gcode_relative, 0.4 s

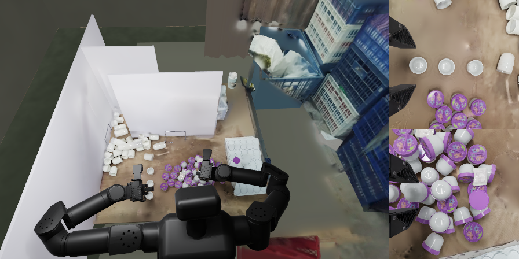R 359 -80 122, 20 -3 -98, -18 -98 -1, 41. L 285 270 168, 31 0 -95, 6 -100 1, 59. Camera -109 13 1417, 53 -3 -85, -5 -100 0

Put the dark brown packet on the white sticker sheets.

T1 G91 G1 X-25.0 Y39.1 Z-8.4 A1.0 B5.6 C0.1 S40.0
T2 G91 G1 X0.0 Y0.0 Z0.0 A0.0 B0.0 C0.0 S60.2
